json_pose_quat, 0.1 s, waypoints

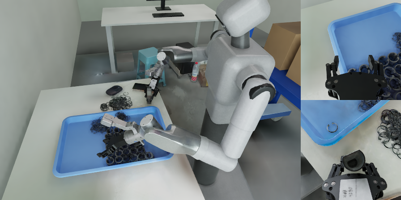R 371 -220 53, 35 62 -70, 87 -50 0, 36. L 572 232 120, 82 -9 -56, -14 -99 -4, 70. Camera 382 789 815, -1 -79 -62, -100 2 0
{"right": {"position": [0.371, -0.220, 0.053], "rotation": [0.195, -0.798, -0.463, -0.333], "gripper": 0.036}, "left": {"position": [0.572, 0.232, 0.120], "rotation": [0.015, 0.881, -0.073, 0.467], "gripper": 0.070}}

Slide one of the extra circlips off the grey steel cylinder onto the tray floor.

{"right": {"rotation": [0.194, -0.799, -0.460, -0.335], "gripper": 0.032}}
